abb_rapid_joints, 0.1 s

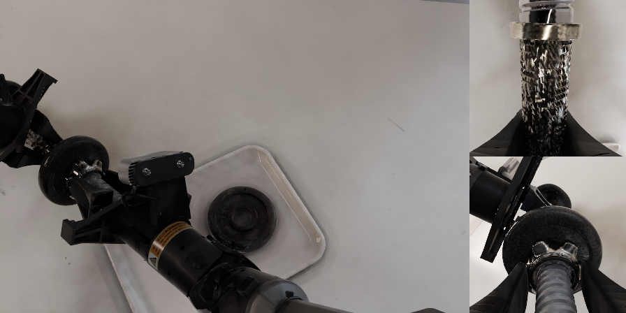R joints 48 124 -67 0 -39 37, 333 174 106, 55 79 -27, 55 -59 -59, 40. L joints 6 112 -73 -35 53 -29, 397 263 62, 16 -41 -90, 82 -46 35, 23. Camera 92 -18 647, 48 5 -88, 11 -99 0
T_ROB_R: MoveAbsJ [47.6,123.8,-66.8,-0.3,-39.0,37.2], vmax, fine, tool0;
T_ROB_R: g_MoveTo 39.6;
T_ROB_L: MoveAbsJ [5.9,112.1,-72.7,-34.6,52.9,-29.1], vmax, fine, tool0;
T_ROB_L: g_MoveTo 22.7;

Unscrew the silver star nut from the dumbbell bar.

T_ROB_R: MoveAbsJ [47.9,124.3,-66.9,0.9,-39.1,-1.5], vmax, fine, tool0;
T_ROB_R: g_MoveTo 28.4;
T_ROB_L: MoveAbsJ [5.7,112.1,-73.5,-34.5,53.6,-29.9], vmax, fine, tool0;
T_ROB_L: g_MoveTo 0.0;
